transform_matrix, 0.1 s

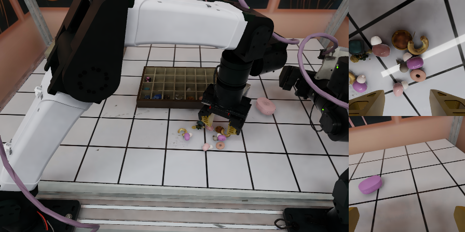R 362 -337 101, 97 -11 -22, -13 -98 -11, 93. L 207 -91 61, -1 3 -100, -45 -89 -2, 38. Camera -151 4 468, 69 3 -72, 3 -100 -1
right matrix: 0.210 -0.135 0.968 0.362 -0.137 -0.985 -0.107 -0.337 0.968 -0.110 -0.225 0.101; gripper: 0.093
left matrix: 0.893 -0.450 -0.006 0.207 -0.450 -0.893 0.027 -0.091 -0.017 -0.022 -1.000 0.061; gripper: 0.038

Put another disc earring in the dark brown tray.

right matrix: 0.208 -0.134 0.969 0.362 -0.138 -0.985 -0.107 -0.337 0.968 -0.111 -0.224 0.101
left matrix: 0.916 -0.401 0.008 0.193 -0.401 -0.916 -0.008 -0.097 0.011 0.004 -1.000 0.071
